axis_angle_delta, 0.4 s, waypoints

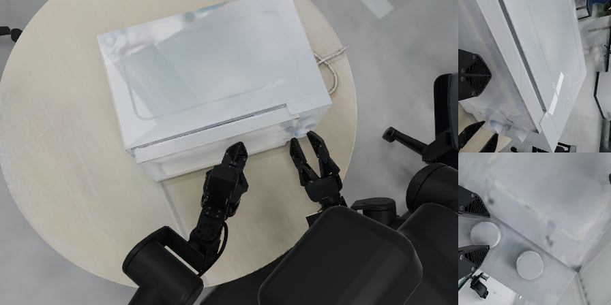R 264 -268 100, 94 -31 17, -35 -74 57, 37. L 331 -107 216, 43 -77 -47, -87 -49 0, 0. Camera 184 55 1097, 17 -16 -97, -67 -74 0

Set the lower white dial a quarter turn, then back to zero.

right position: 0.1 0.0 0.0; rotation: -0.92 0.40 -0.02 7.3; gripper: 0.0
left position: 0.3 0.2 0.1; rotation: 0.03 -0.74 0.67 0.6
